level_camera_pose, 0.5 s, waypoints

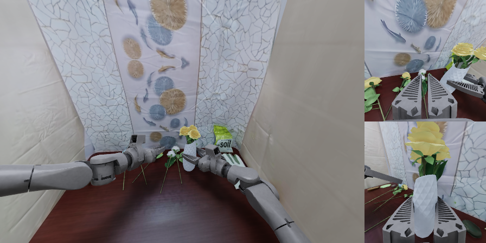R 35 528 569, -63 25 74, 76 0 65, 74. L -117 494 560, 41 46 79, 91 -25 -33, 18. Base. Camera 647, 0 50 87, 100 1 0
R509632392437525574576500565074 L471624390541546579591475467018 B500500500

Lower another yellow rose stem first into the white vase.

R509632392437525574576500565069 L448634397519580557596471508022
